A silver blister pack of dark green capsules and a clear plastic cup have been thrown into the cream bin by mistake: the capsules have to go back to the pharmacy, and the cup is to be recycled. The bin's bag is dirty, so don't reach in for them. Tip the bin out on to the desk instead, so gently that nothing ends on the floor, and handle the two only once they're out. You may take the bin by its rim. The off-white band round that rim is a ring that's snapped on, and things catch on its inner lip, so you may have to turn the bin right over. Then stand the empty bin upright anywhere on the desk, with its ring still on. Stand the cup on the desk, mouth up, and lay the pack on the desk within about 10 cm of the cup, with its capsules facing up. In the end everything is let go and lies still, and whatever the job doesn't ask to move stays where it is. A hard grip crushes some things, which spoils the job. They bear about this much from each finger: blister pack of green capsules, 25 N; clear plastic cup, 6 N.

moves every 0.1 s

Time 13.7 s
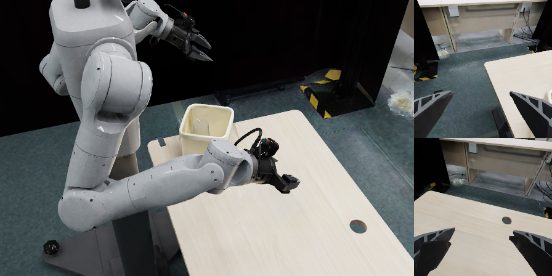C542 R552704445569555548557499418080e435694413 L505705583582556503503500400079e390693539

R500500505500499500500e501500500
R498501518500496500500e504501498
R496501535500491500500e508501497
R492501551500487501500e513502495
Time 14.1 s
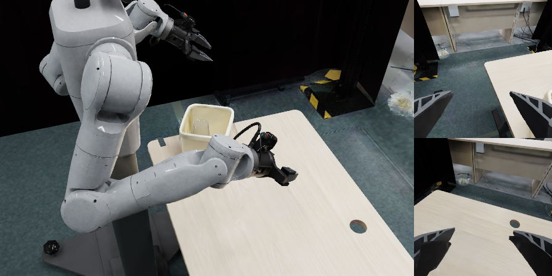C542 R551704454564556553564500423080e437695412 L505705583582556503503500400079e390693539

R486501563500483501500e516502494
R479502570500481500500e517502493
R470504573499479501500e518501493
R461505572498478501500e519501492
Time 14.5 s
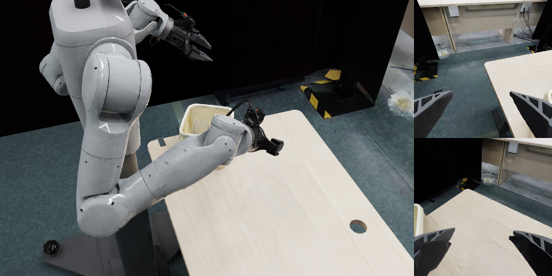C542 R541706482547557567582500443080e443695409 L505705583582556503503500400079e390693539

R455506568498478501500e519500492
R451508559497479501500e518499492
R450509550497481501500e516498493
R452509540497483501500e514498493
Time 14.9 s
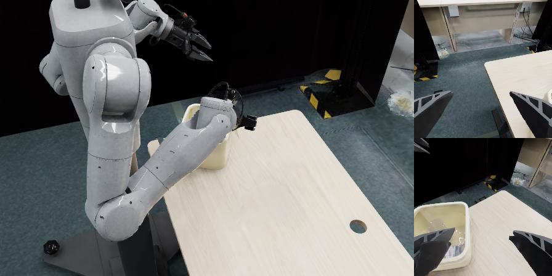C542 R521710505525561575595500468080e450695406 L505705583582556503503500400079e390693539

R458509529497486501500e512498494
R468507520498489500500e509498495
R480504511499493500500e505499497
R492501504e502500499
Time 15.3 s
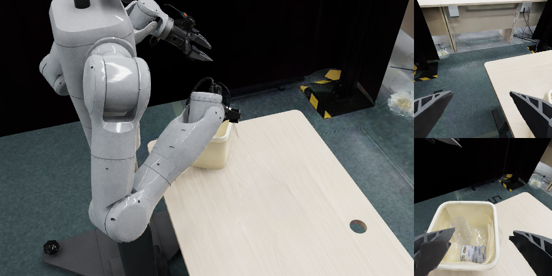C542 R510712512515563576598500480080e453694405 L505705583582556503503500400079e390693539

R498500501
hold
hold
hold
R504505506501500499460
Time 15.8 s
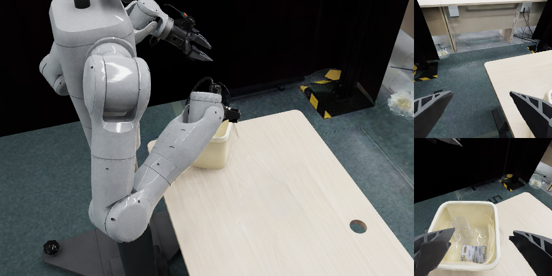C542 R510713512515562577598500481072e453695405 L505705583582556503503500400079e390693539

R509510512503501499460
R515517519505501500472
R518520522506501499491
R518521522506501499500
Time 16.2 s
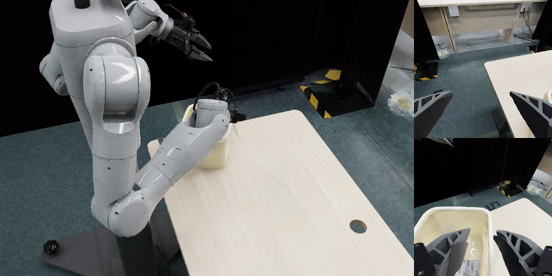C542 R516719520517556581598499480038e453697411 L505705583582556503503500400079e390693539

R515524520505501500500
R514528519505501500500
R511524515504501500500
R506524507
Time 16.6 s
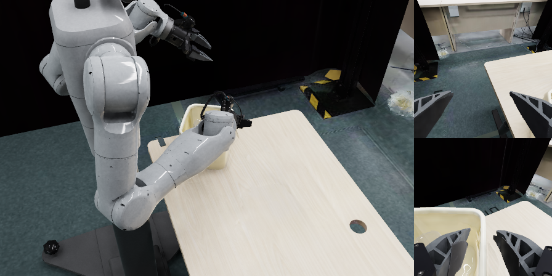C542 R521728527519551584598499479037e454699417 L505705583582556503503500400079e390693539

R503525503
R500519501
R500511501
R500507501
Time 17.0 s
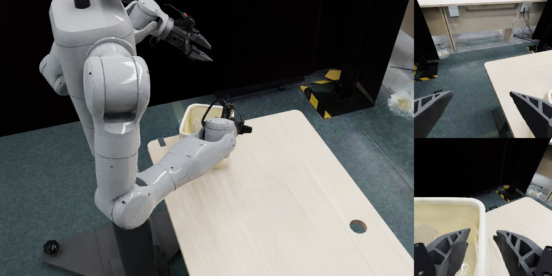C542 R522734527519550584598499479037e453700418 L505705583582556503503500400079e390693539

R500505500500500500463
R500502500500500500463
R500501500500500500479
R500501500500500500492
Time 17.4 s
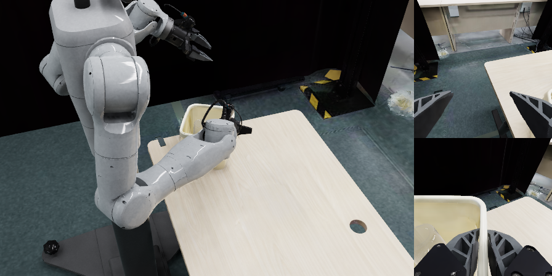C542 R522735527519550584598499479009e453700418 L505705583582556503503500400079e390693539

R500501500500501500492
R500501500500501501492
R500492500
R500483499
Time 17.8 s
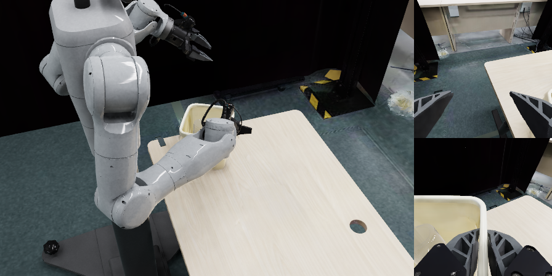C542 R521734527519551584598500478009e453700418 L505705583582556503503500400079e390693539

R501476500
R501474501
R501483501
R502492501
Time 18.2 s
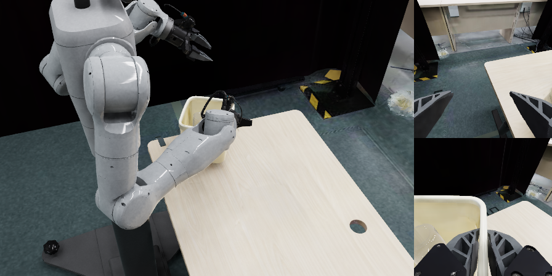C542 R521727527519551584598500478009e454700418 L505705583582556503503500400079e390693539

R501497500
R501497500
R501498500
R501498500
R501498500
R501498501
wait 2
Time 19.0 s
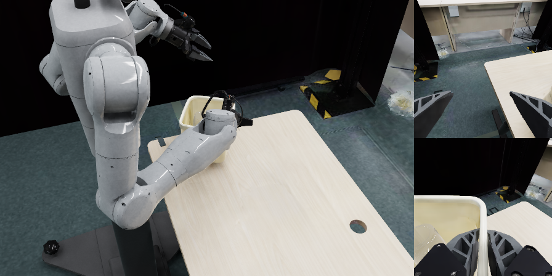C542 R522727527519551584598500478009e454699417 L505705583582556503503500400079e390693539

R504497495499500497492
R508493491499501495492
R516488483497502492492
R520485477496503490492
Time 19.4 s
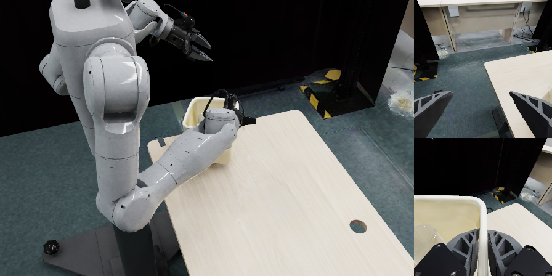C542 R526723523524551583597491477009e455699414 L505705583582556503503500400079e390693539

R519486478497503491492
R518487478497503491492
R520485476496503489492
R523483475495504488492
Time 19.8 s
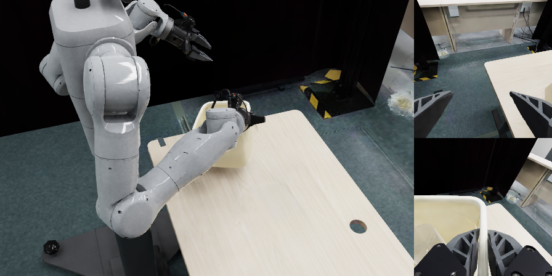C542 R534716513535550579593476474009e456696409 L505705583582556503503500400079e390693539

R514490484497503493492
R514492483497502493492
R519491477495503489492
R521490475494504488492
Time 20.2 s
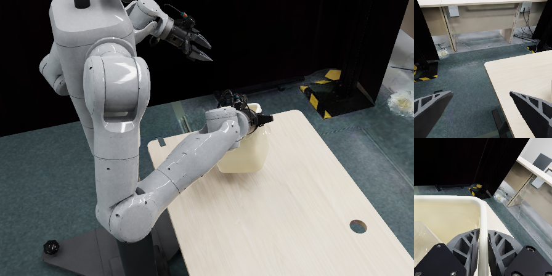C542 R541713507544549575589464472009e457694405 L505705583582556503503500400079e390693539

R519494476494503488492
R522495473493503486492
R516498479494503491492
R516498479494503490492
